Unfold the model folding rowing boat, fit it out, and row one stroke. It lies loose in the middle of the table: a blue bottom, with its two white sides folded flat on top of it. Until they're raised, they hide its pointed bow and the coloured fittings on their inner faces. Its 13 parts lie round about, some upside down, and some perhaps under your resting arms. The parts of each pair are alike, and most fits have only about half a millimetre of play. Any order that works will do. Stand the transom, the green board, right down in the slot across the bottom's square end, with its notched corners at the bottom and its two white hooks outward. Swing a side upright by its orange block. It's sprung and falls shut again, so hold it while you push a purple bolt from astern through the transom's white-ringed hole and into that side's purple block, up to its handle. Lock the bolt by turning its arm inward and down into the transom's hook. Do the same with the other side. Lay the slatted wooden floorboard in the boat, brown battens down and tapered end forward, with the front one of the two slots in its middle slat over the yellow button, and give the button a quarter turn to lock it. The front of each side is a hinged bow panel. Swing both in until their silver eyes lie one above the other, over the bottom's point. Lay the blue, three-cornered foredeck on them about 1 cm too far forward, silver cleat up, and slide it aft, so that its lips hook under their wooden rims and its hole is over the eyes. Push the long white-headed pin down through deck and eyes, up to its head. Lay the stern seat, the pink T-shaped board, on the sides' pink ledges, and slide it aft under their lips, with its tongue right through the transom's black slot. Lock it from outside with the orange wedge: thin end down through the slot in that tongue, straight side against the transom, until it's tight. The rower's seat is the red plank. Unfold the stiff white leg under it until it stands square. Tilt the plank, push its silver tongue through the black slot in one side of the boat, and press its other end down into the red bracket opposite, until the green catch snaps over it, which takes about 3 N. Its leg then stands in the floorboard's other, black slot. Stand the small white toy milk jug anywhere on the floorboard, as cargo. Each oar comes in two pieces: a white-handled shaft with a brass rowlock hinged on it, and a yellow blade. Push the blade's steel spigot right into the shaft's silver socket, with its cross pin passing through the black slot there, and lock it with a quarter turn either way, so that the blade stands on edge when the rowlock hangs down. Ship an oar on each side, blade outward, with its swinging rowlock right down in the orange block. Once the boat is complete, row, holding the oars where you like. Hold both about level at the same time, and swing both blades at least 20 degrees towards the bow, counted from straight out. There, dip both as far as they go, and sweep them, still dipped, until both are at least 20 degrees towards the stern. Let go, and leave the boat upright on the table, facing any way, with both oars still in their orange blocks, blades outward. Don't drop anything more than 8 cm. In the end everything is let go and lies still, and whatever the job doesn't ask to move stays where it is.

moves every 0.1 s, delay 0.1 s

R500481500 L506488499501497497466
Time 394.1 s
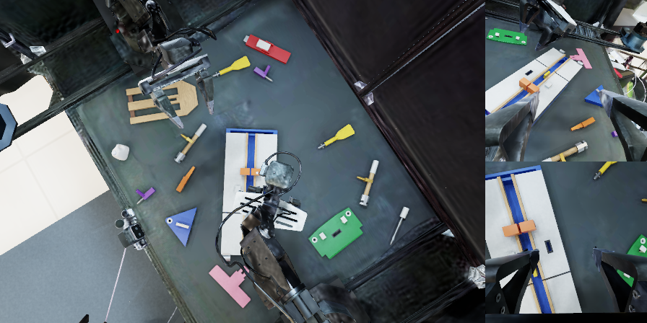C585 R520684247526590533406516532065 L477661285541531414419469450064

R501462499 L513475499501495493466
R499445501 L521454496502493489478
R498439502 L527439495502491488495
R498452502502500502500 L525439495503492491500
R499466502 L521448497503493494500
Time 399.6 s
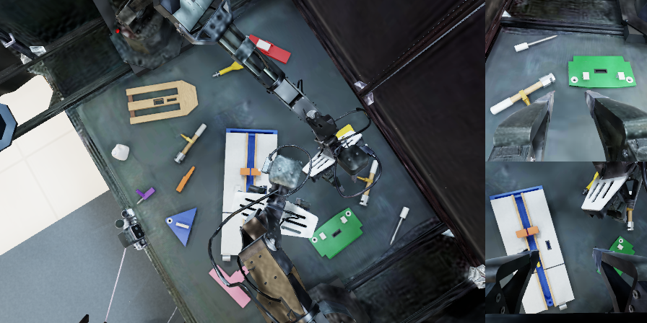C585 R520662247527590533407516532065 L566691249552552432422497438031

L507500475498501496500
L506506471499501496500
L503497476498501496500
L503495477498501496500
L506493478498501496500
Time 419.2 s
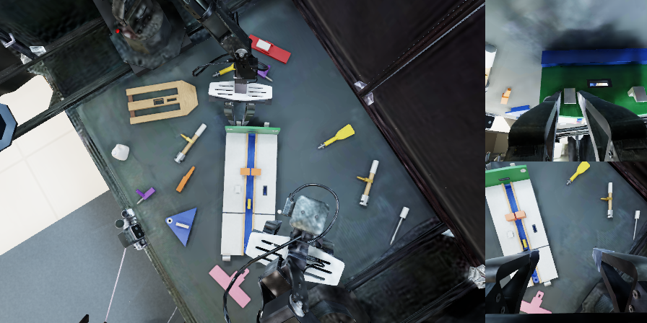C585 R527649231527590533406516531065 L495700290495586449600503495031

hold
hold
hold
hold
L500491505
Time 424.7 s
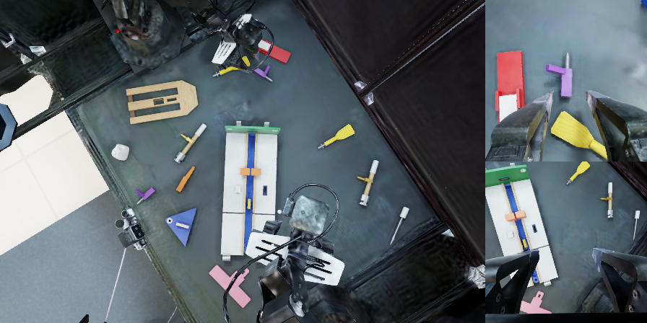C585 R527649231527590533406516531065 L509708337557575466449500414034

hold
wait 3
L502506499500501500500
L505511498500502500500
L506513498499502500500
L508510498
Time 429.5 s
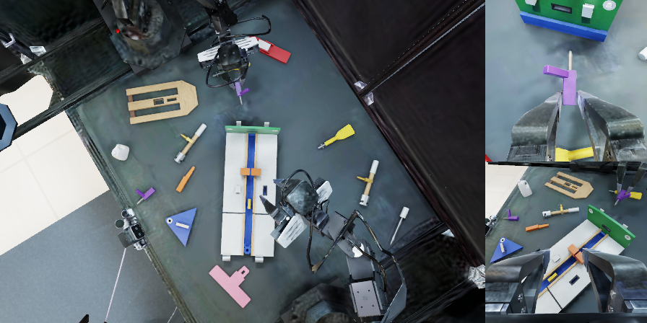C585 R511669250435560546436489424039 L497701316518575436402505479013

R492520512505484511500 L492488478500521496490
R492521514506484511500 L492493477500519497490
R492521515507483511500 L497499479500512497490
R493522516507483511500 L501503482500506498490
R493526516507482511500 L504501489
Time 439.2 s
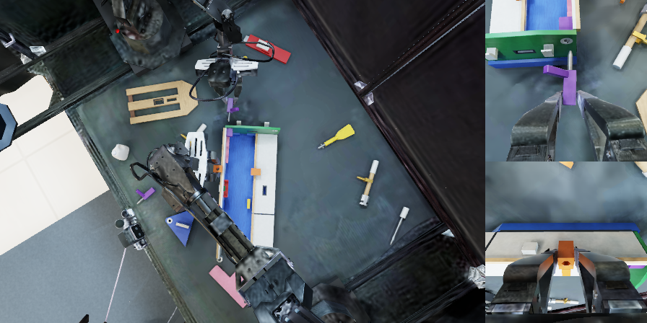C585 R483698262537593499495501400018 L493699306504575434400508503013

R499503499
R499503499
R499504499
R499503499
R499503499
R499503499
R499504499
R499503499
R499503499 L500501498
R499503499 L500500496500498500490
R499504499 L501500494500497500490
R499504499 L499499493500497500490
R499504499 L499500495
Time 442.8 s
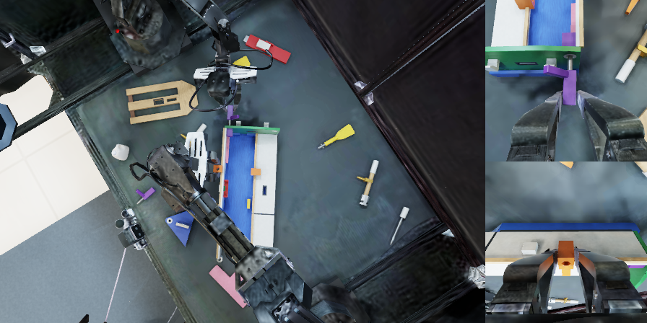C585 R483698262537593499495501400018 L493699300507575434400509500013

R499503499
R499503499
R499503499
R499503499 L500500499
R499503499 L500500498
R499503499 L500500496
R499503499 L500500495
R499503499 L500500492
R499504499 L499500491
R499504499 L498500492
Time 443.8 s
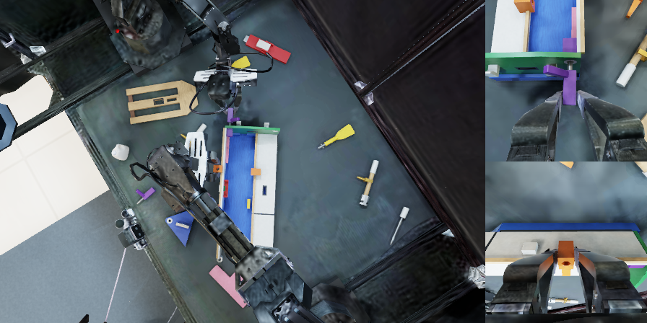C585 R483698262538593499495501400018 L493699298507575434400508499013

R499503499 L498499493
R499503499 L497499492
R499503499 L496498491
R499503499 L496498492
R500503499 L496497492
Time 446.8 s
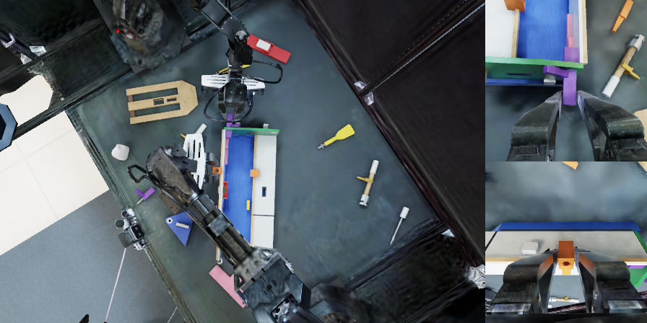C585 R482698261539592499496501400018 L492700295481574435403475500013

R501503502 L500500498501501522490
R501503502 L500499498500501522490
R501502503 L500500498500500522490
R501503502 L500499498500500522490
R501503502 L500499498500500522490
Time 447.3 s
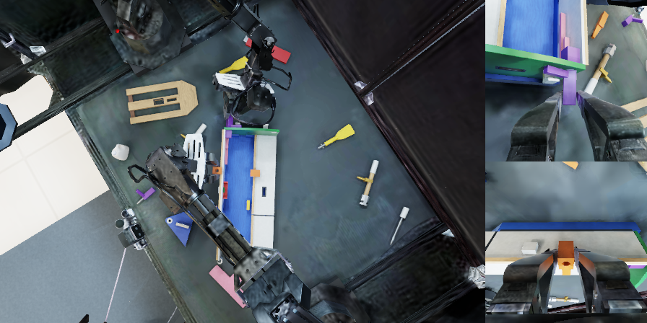C585 R482698261539592499496501400018 L492700295458565437416446499013

R501503502 L501500498500500522490
R501503502 L500499498500500522490
R501503502 L501499498500500517490
R500503503 L501499498500500513490
R501503502 L501500498499499507490
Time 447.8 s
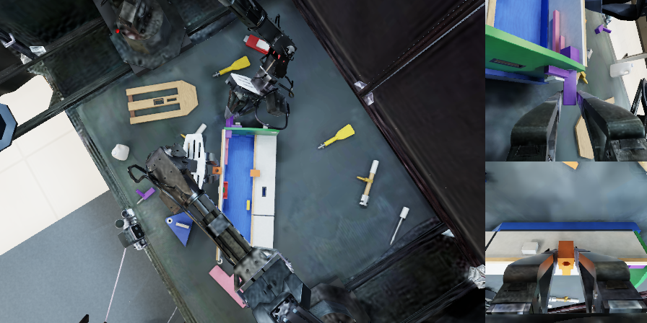C585 R482698261539592499496501400018 L491700295440551438436423499013

R501503502 L501500498499499503490
R500503503
R501503503
R501503502
R501503502
R501503503
R501503502 L501500498
R501503502
R501503502
R501503503
R500503503
R501503502
R501503502500500501523 L501500499500498500514
R500503503500500501523 L501500498499498500512
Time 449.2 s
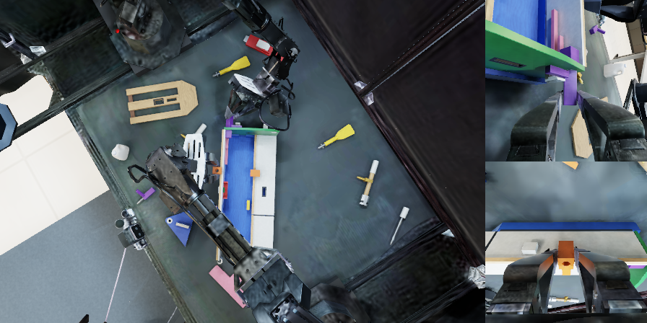C585 R482699260538592499496500400021 L491700295439549438438422499015

R501502503500500501518 L501500499499498500510
R502497503 L501500502
R501495502 L501500504
R502496502 L500500503
R502496502 L500500503
R500489502 L505496508
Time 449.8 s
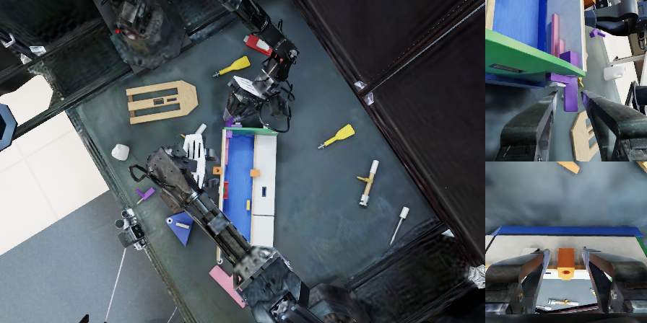C585 R482700261538592498496500400039 L491700294439549437438421499024

R498482501 L511492512
R497471500 L512483513500501498500
R497464497 L511476511499503495500
R504456487 L495466495497507490506
R510448478 L480460481495511486506
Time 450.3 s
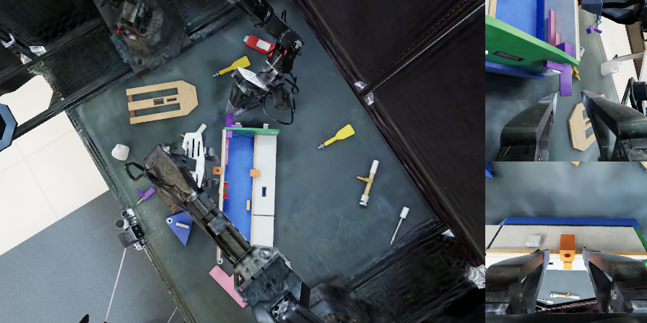C585 R483692259539592497495498400039 L493695298439550438436423501026

R514449474 L472464473495513485500
R514457473 L467473471495514487500
R513464474 L470478474496512488500
R513465474 L471482475496511488500
R513465473 L471486475496511488500
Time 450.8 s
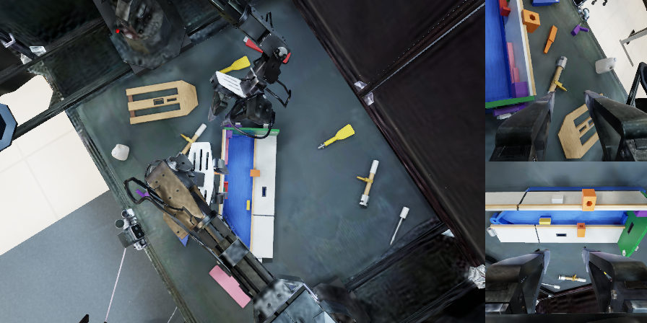C585 R491672249538593498495500400039 L481682286440559446423440520029

R512466473 L471489475496511488500
R513466473 L471493475495511488500
R513467473 L471496475495511488500
R513468475 L471498476496511488500
R510474479 L470503474496511488500
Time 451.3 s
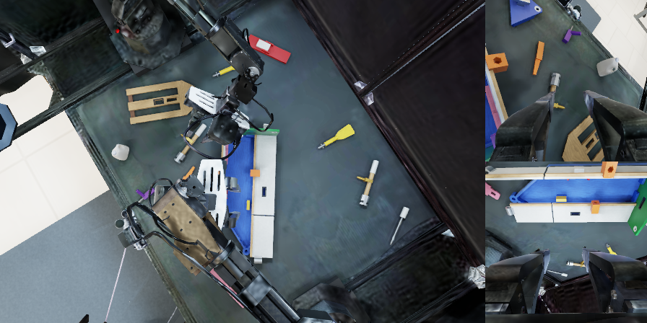C585 R498658239537593498495500400039 L469681275442566452418455537029

R508480483 L469507473495511487500
R505486487 L473508476496510488500
R502492491 L473512477496510489500
R499497494 L473516476496510489500
R497499496 L472518475496510489500
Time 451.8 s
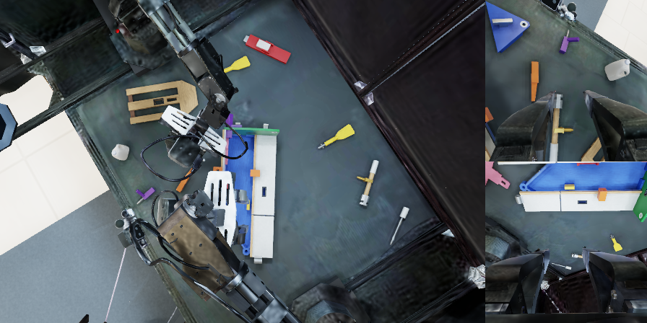C585 R500653236537593498495500400039 L459685265447572455419472551029

R497500497 L471524477497510489500
R497500497 L473527478497510490500
R497500498 L474529478497510490500
R499500498 L481521484498507493500
L482522485499505494500
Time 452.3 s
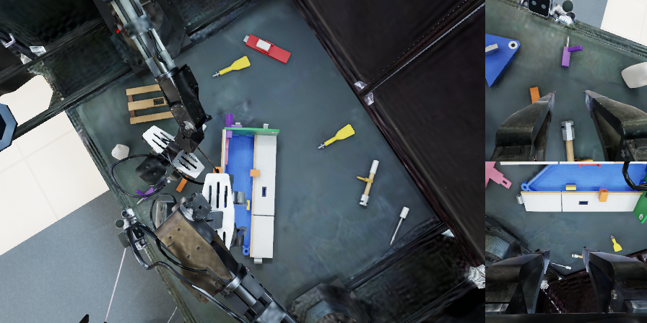C585 R500653235537593499496500400039 L447695255452577458425488565029

L484523486499505494500
L483524486498505494500
L484520487498505495500
L487516489499504496500
L492510493500502497500
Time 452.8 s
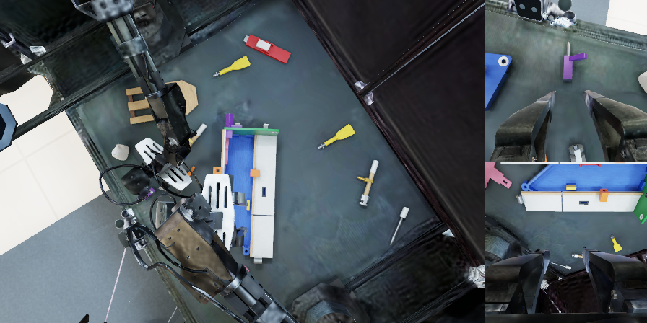C585 R500653235538593499496500400039 L442703251455580460428495570029

L493508494500502498500
L494507493499502498500
L494507492499502498500
L493506492499502498500
L493505492499502498500
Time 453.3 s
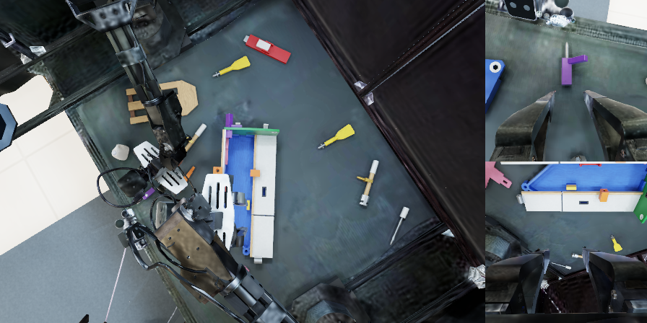C585 R500653235538593499496500400039 L440707250456581461430497572030

L494504491498502498500
L495504491498501498500
L496501492
L497499493
L497498495
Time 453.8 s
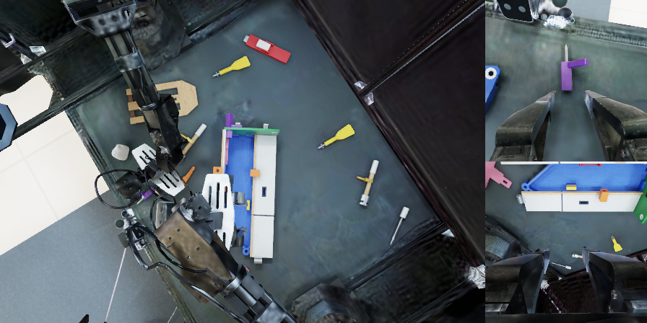C585 R500653235538593499496500400039 L439709249457581461431499572030

L498498495
L498498495
L498498495
L498498496
L499499497
L500499498
hold
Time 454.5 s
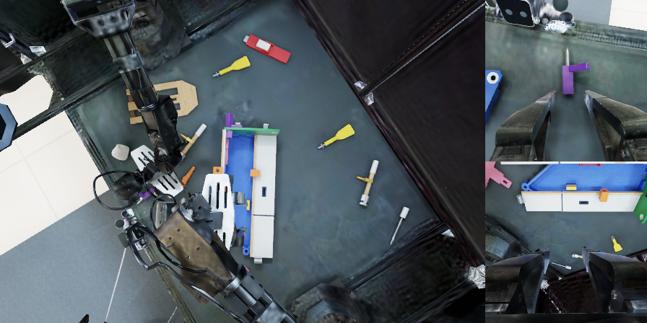C585 R500653235538593499496500400039 L438708248458581460432500573030

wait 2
L499506498
L497512497
L496514497500501500500
L496512497
L497510497
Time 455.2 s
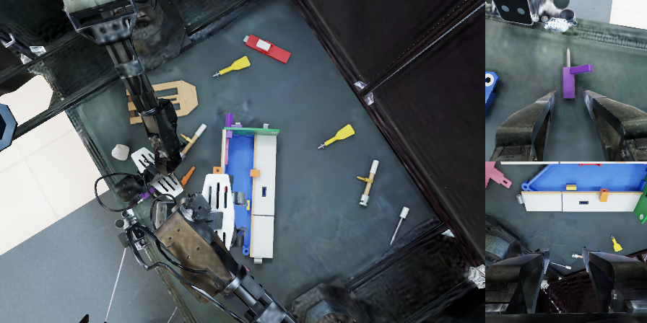C585 R500653235538593499496500400039 L437713247457581460431499573030

L498506498
L498506499
L498506498
L498507498
L498505499
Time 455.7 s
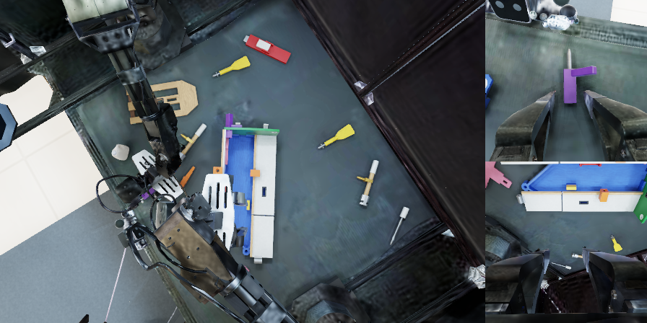C585 R500653235538593499496500400039 L436716246457581460431499573030

L498503499
hold
hold
hold
hold
hold
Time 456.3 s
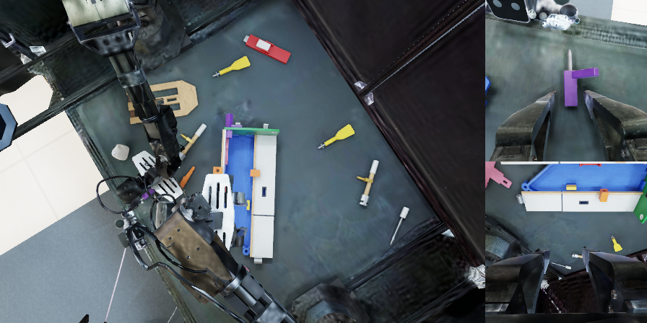C585 R500653235538593499496500400039 L436716245457581460431500573030

hold
L499500501500501500471
L500500500500501500471
L500500500500500500484
L501500500500500500488
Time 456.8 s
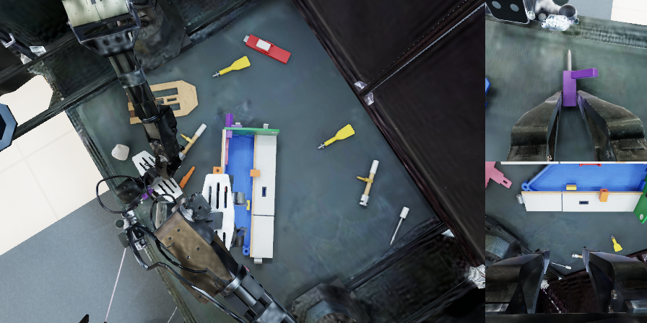C585 R500653235538593499496500400039 L436716245457581460432500573013

L500500500500500500488
L500500500500500500488
L501492500
L501485500
L504477503500499497490
L508471503500498493490
L517475509500495487490
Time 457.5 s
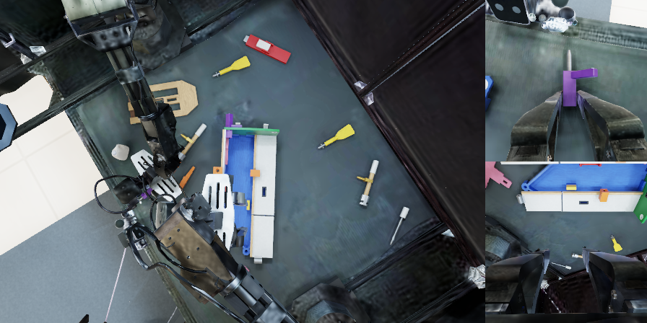C585 R500653235538593499496500400039 L437712246460583461431500572013

L522481515500493483490
L527486520499491480490
L529487522498490479490
L530487523496490479490
L531485524494491480490
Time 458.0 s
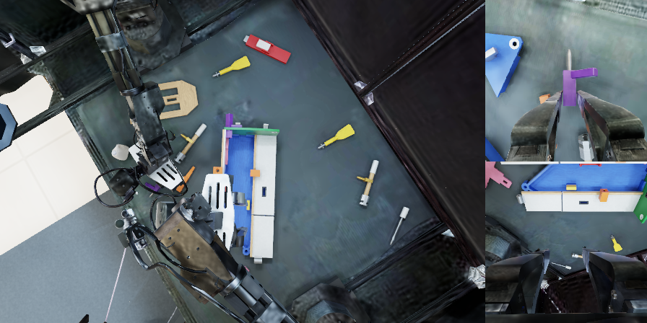C585 R500653235538593499496500400039 L450704254493589456423524560013

L533485525491491482490
L534485524489491483490
L524490518492493489490
R501509505 L526489518491493491490
R502518510 L531488522489492491490
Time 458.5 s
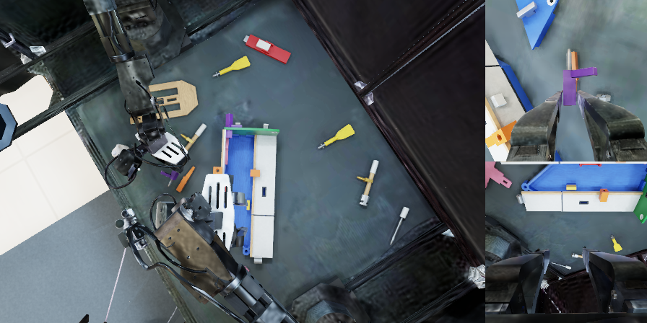C585 R500654235537593499496500400039 L460698261514583446424544548013

R503519511 L528489520490492493490
R506526515 L527491520490493495490
R508535520 L527491521489493496490
R509540523 L530491522488492497490
R509542523 L530491523488491500490
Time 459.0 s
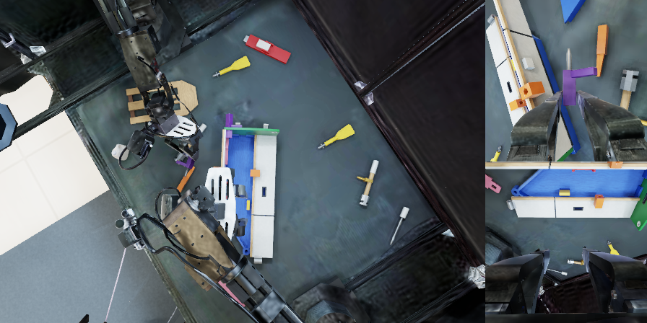C585 R500664240536593500497502400039 L472692269527571435424557530013

R509542523 L527492522488491501490
R507530516 L519496517492495502490
R507529516 L519496517493497502490
R508533518 L521496519493497503490
R509541521 L526496523492495505490
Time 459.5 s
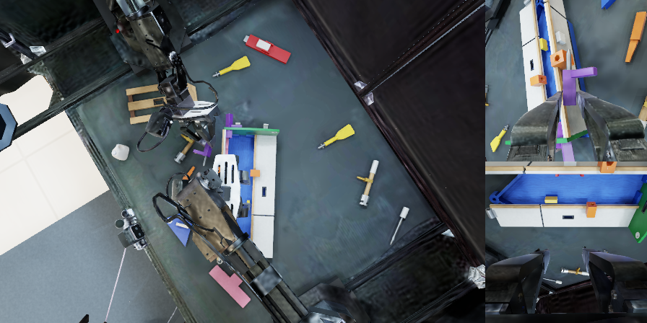C585 R502678248536593500497501400039 L485687277533560427419557510013

R510541522 L527497524492494507490
R511542522 L526499524493495509490
R511542522 L526501525494495511490
R511540521 L525501523495496511490
R510533518500501499500 L528502523496497513490
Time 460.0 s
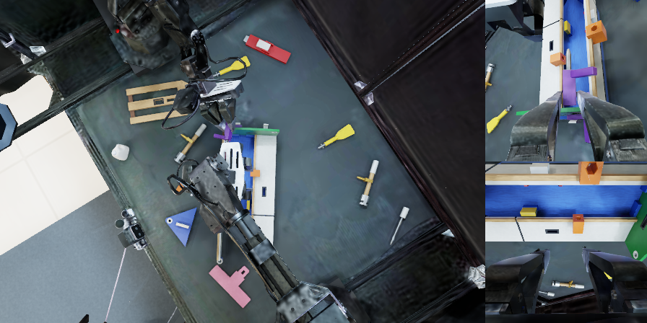C585 R504693257536593500496501400039 L497686287532557424411546497013

R509529514 L531503523497498516490
R507521510 L526505521499498514490
R507514506 L526507521502500515490
R506509504 L528509522503501518490
R506507503 L522508518503501514490
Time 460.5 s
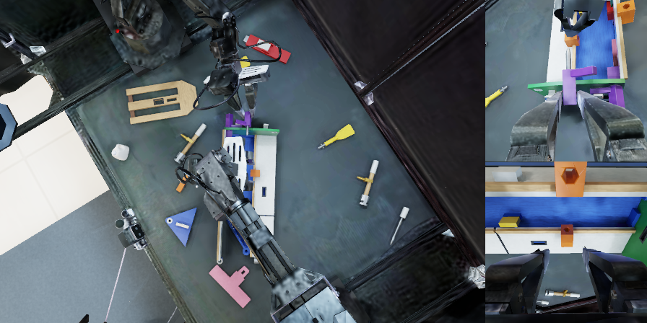C585 R505698259537593501497502400039 L509687296520563425403524495013

R506506503 L523511521506502514490
R506506502 L523513520508503517490
R506505503 L518510516506502513490
R505504502 L517511517508502511490
R504502501 L516511515509503511490
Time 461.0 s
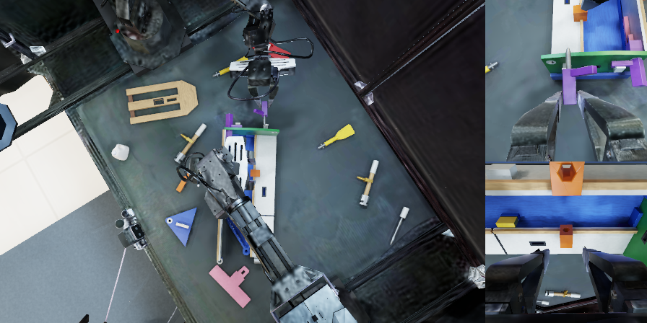C585 R506699260537593500496501400039 L516691302506572431400508500013

L516512515509502511490
L514512512508501509490
L512511508507501507490
L509510505506501506490
L507509503505501505490
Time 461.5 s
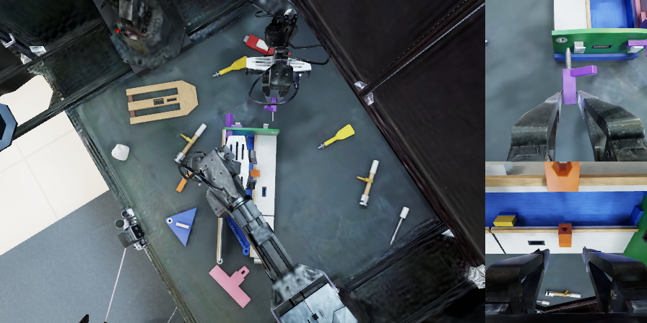C585 R506699260537593500495501400039 L522696305495580440400495503013

L504506502503501504490
L501505499
L500506496
L499506494
L500505494
